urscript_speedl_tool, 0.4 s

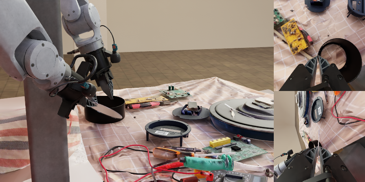R -107 326 968, 44 63 64, -38 78 -50, 2. L -85 384 1205, 34 94 -3, -23 5 -97, 3. Camera 431, 0 29 96, 100 0 0

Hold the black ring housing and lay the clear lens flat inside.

speedl(in_tool([-0.085, -0.101, 0.068, 0.04, -0.80, -0.64]), a=5) # right
rq_move(255) # right
speedl(in_tool([0.000, 0.000, 0.000, 0.00, 0.00, 0.00]), a=5) # left
rq_move(255) # left
